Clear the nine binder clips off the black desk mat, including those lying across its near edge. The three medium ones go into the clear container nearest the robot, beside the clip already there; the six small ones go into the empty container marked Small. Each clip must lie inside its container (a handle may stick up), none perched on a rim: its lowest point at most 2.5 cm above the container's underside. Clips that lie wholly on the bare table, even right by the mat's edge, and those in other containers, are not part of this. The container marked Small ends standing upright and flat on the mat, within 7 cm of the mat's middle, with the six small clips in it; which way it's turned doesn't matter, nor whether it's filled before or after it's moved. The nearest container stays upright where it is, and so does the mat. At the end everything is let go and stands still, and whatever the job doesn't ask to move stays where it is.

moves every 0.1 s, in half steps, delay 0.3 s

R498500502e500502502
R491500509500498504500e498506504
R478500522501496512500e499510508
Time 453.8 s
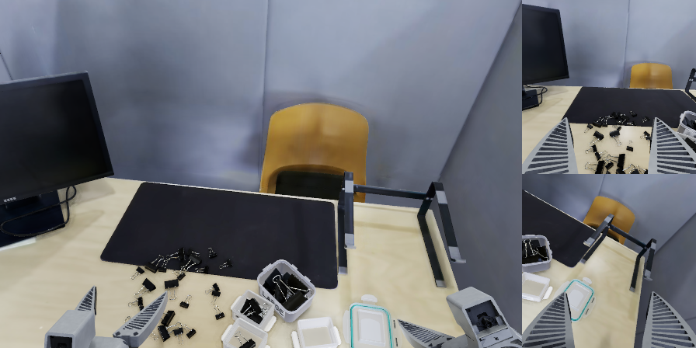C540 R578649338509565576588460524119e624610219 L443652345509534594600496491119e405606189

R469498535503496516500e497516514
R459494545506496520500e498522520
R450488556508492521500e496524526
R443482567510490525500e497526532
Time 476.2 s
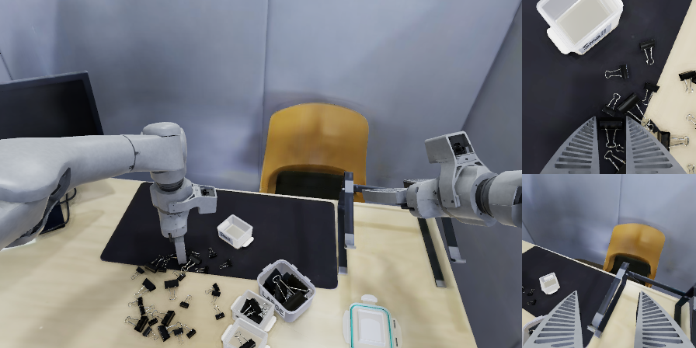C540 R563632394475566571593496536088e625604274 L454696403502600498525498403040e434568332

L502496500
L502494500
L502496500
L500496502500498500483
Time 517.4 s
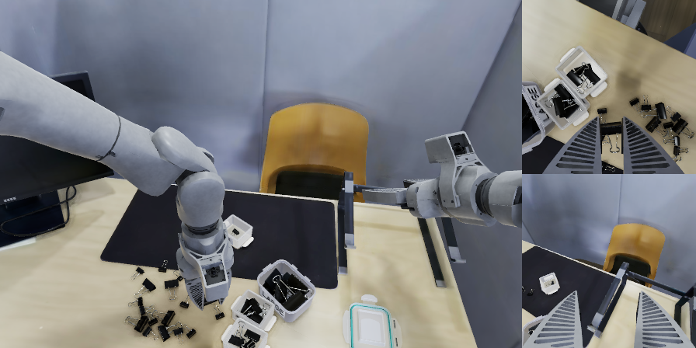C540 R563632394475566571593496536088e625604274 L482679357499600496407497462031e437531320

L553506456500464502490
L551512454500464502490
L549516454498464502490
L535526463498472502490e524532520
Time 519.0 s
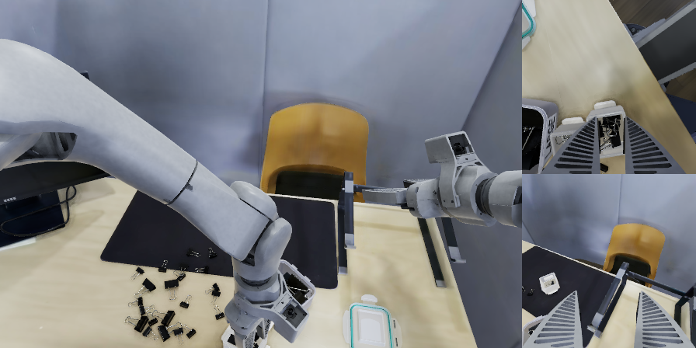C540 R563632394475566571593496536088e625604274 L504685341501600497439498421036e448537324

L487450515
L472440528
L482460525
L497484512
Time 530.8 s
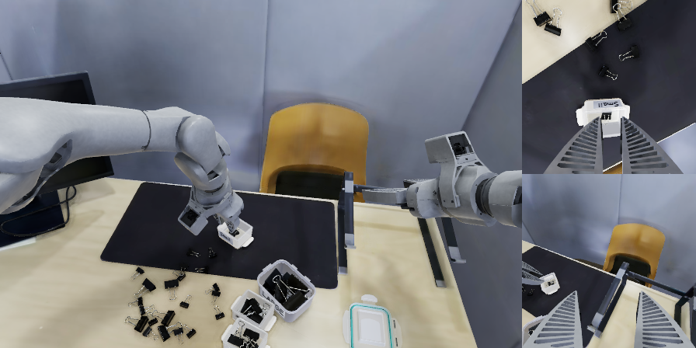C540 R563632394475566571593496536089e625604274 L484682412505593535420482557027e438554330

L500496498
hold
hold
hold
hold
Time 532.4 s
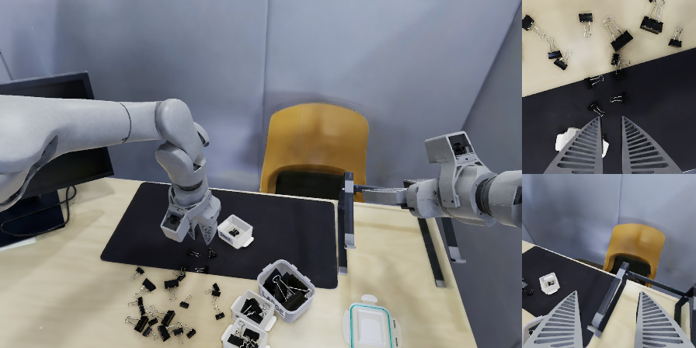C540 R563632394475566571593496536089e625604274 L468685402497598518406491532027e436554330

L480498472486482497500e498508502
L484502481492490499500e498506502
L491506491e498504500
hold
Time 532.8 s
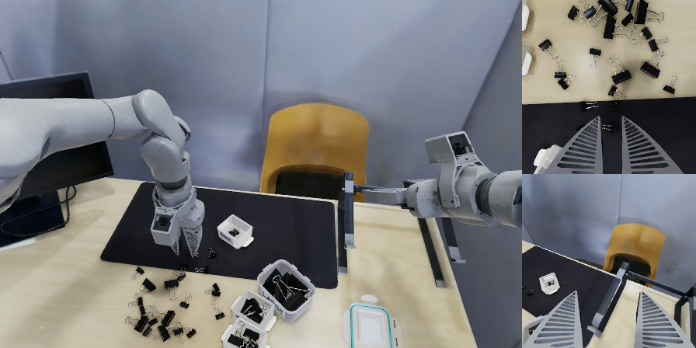C540 R563632394475566571593496536089e625604274 L461685393497600503401497513027e435556330

hold
hold
hold
L504512502
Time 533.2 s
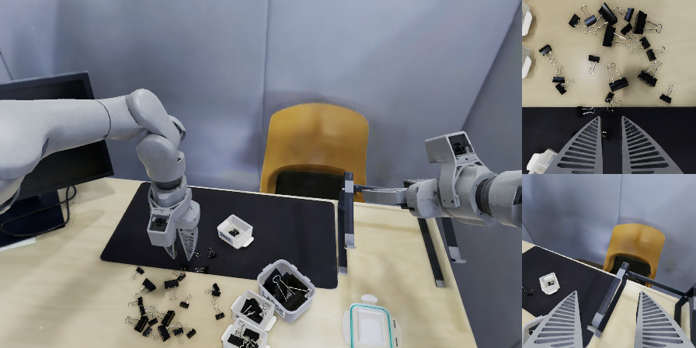C540 R563632394475566571593496536089e625604274 L460685391497600500401497510027e435557330

L504526502
L500534502
L498538500
L498532502
L498528502
L498520502
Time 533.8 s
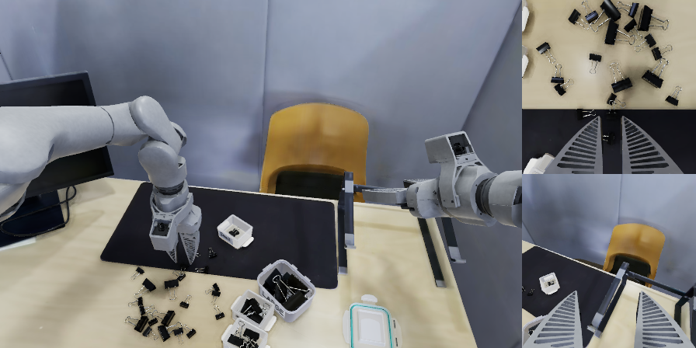C540 R563632394475566571593496536089e625604274 L460690391498600500401498510027e435559331

L498516502
L498510502500500502482
L498506502500500502482
L498502502500500500493
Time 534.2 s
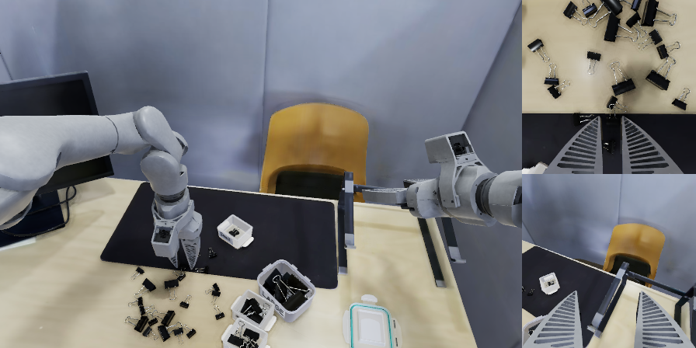C540 R563632394475566571593496536089e625604274 L461694391498600500401498510027e436562332

L498502500500500500494
L498502498500502500494
L498502498
L498486500
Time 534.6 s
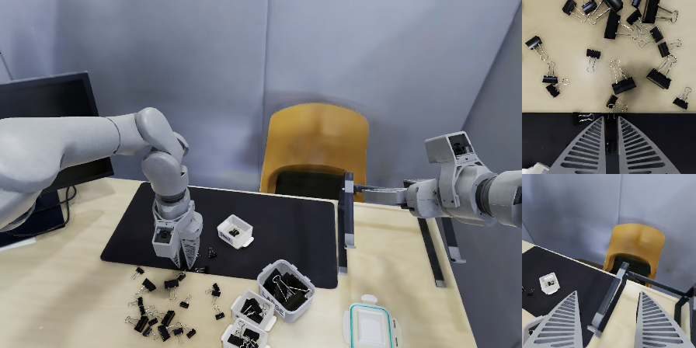C540 R563632394475566571593496536089e625604274 L461695392498600500400498510017e437563332

L498470500
L498440502
L498420502
L496446504
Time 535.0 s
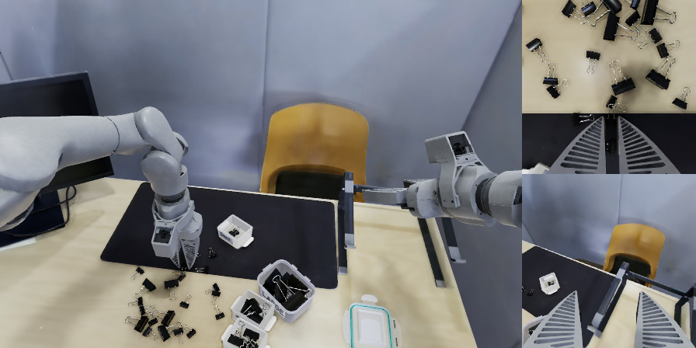C540 R563632394475566571593496536089e625604274 L460694391498600500401498510017e437562332

L496480504
hold
hold
hold
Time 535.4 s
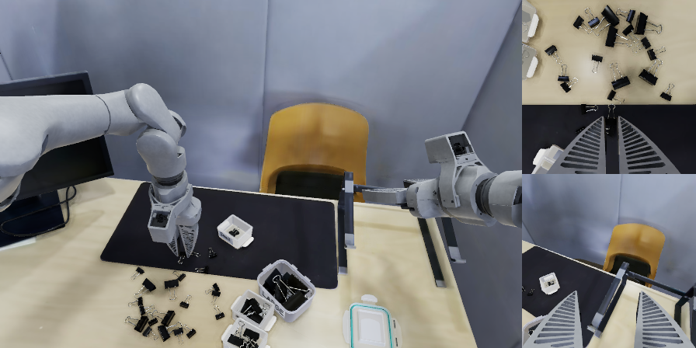C540 R563632394475566571593496536089e625604274 L461683392498600500401498510017e435555330

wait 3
L517488513506496500490
L536476527512492497490
L550478544518490495490
L556488552520488494490
L556494548518488495490
L556496546518490495490
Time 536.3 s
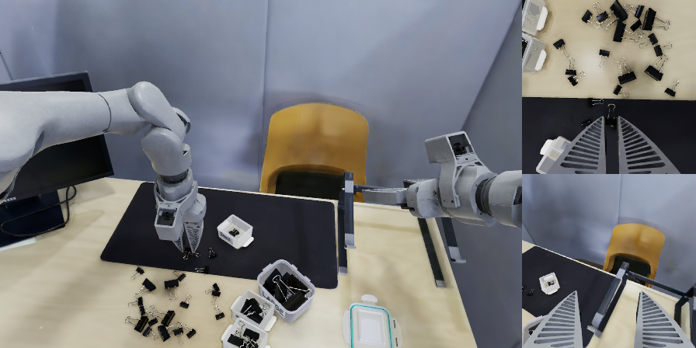C540 R563632394475566571593496536089e625604274 L465680395499600505400498507017e434553329

L560498547518490495490
L560500547517490493490
L560506545517490493490
L560508545517488493490
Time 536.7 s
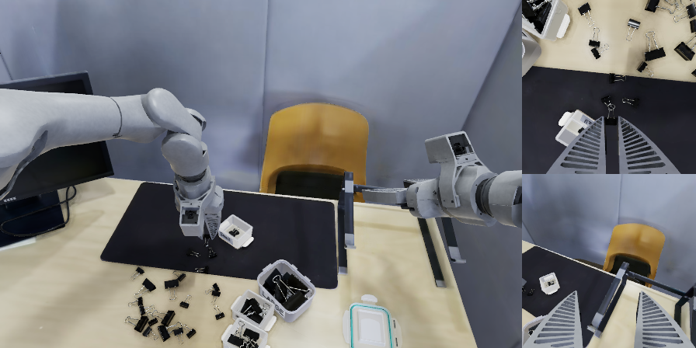C540 R563632394475566571593496536089e625604274 L475679404501598518400501499017e435552329

L545506533512492495490
L534512523510494495490
L532516524510494495490
L521528514506498498490
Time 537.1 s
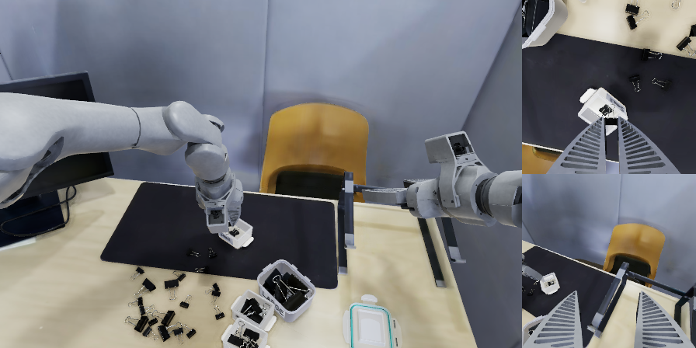C540 R563632394475566571593496536089e625604274 L486679413504596529401507492017e438554330

L510538505502500500504
L502536504500500500490
L500532502500500500494
L500518502500502500506
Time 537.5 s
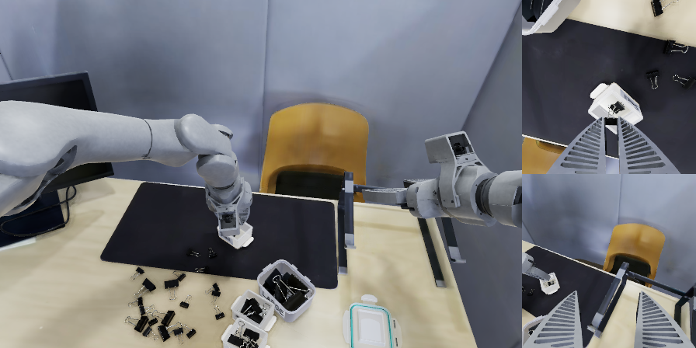C540 R563632394475566571593496536089e625604274 L491683416505594534401510489017e440556331

L500508502502502500506
L500504502502500500505
hold
hold
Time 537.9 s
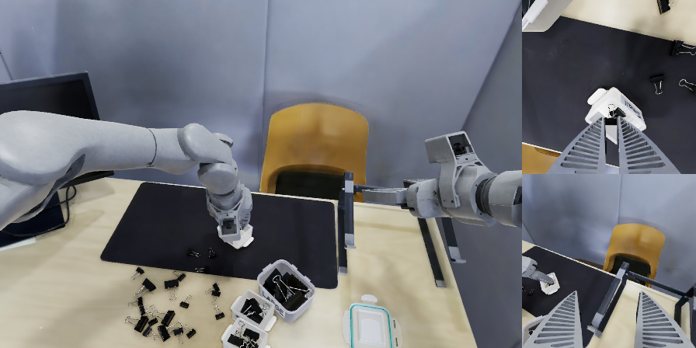C540 R563632394475566571593496536089e625604274 L491687417506594533401510489018e441559332

hold
L500486502
L500468502
L491458489500500500508
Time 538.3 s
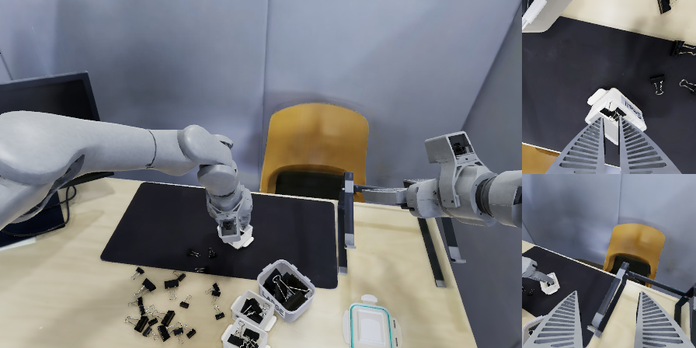C540 R563632394475566571593496536089e625604274 L491687417506594534401510489021e441559332

L480458472500500500508
L485472483500500500505
L494484498
L500496500
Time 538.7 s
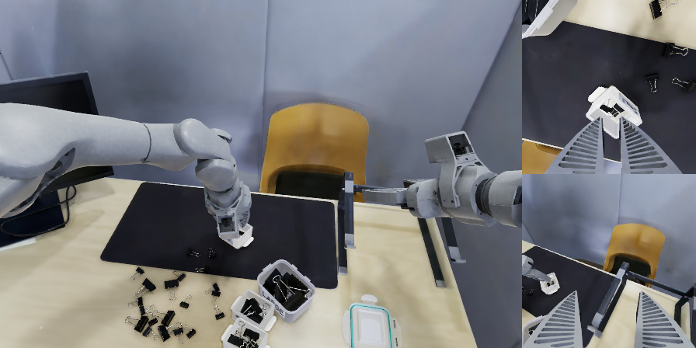C540 R563632394475566571593496536089e625604274 L490683415505594534401509490025e439556331

hold
hold
L486498481490490501500
L473498464478480500500
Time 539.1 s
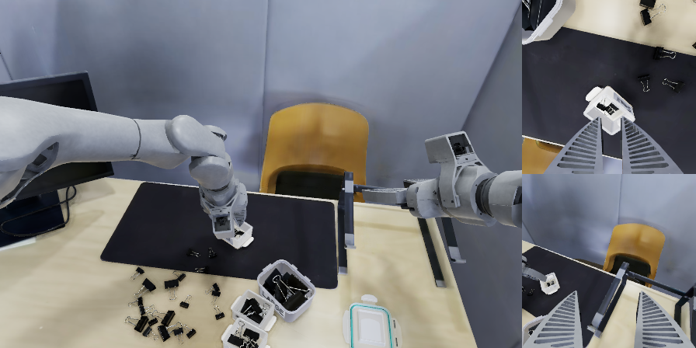C540 R563632394475566571593496536089e625604274 L488680414505594534401509490027e436553330

L469496464476478502500
L469500462476478504500
L473510462476480504500
L477514468480482504500
L484516473484486503500
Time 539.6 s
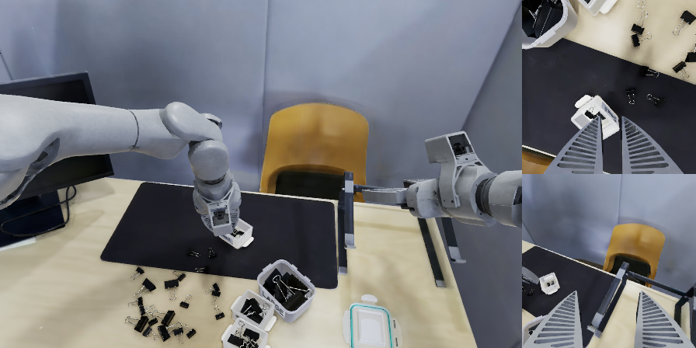C540 R563632394475566571593496536089e625604274 L483680407500598521403506475027e436554330

L491520483490492501500
L497524488494496500500
L499522490
L499518492496498500500
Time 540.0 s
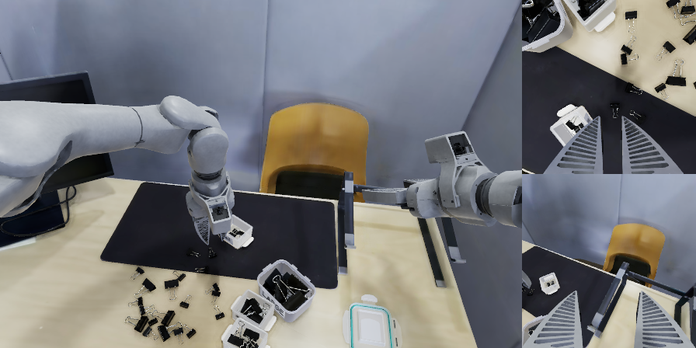C540 R563632394475566571593496536089e625604274 L478681403496600509407500464027e439556331

L500516494
L501514492498498500500
L502514494
L500514494498496500500e514504503
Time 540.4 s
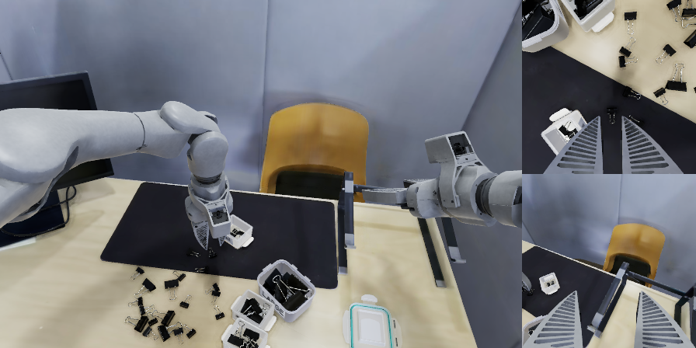C540 R563632394475566571593496536089e625604274 L477685401496600506408498462027e440559332

L498514496e516504503
L504500504
L504498504
hold
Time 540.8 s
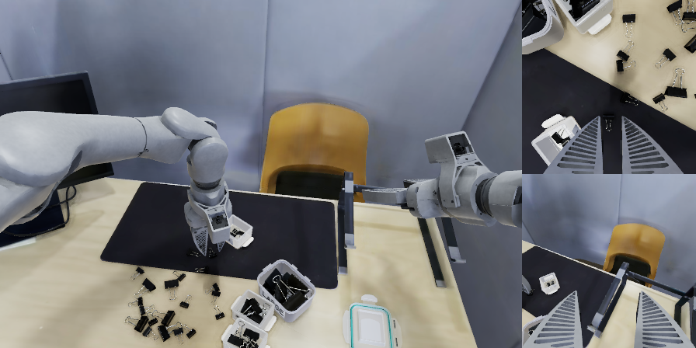C540 R563632394475566571593496536089e625604274 L476688400495600504408497460027e441560332

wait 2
L504512504
L504526506498498500500
L504534500
L506534494
L504524494
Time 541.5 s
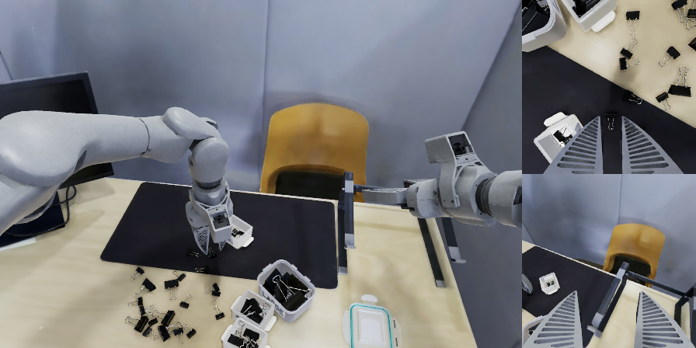C540 R563632394475566571593496536089e625604274 L477689401495600505409498460027e443561332

L502518496
L500510498500502500483
L500506498500502500483
L498504496500500500492
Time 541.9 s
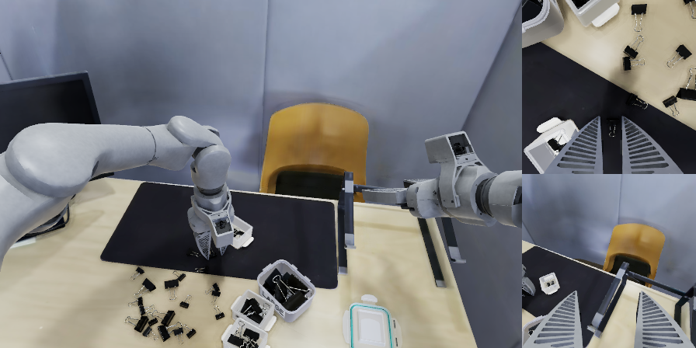C540 R563632394475566571593496536089e625604274 L477694401496600503409497459027e445565333

L498504496500500500494
L498504498500502502494
L498504498498502502494
L498488496
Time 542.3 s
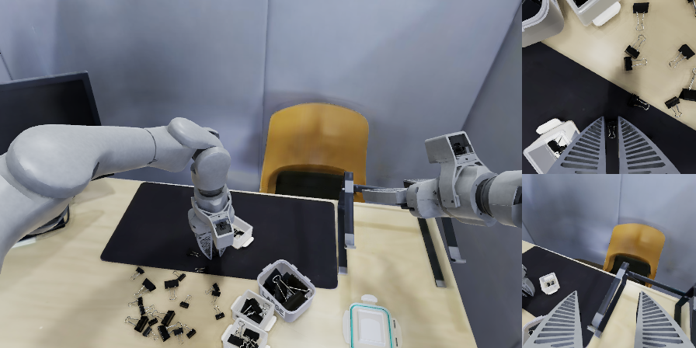C540 R563632394475566571593496536089e625604274 L478695401496600504409498459016e445565333

L498472496
L500440500
L502418504
L502442506
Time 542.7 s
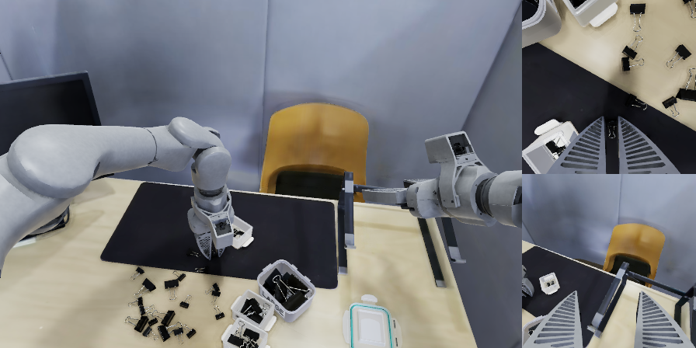C540 R563632394475566571593496536089e625604274 L477694401495600503409497459016e445564333

L502476504
L502496500
hold
hold
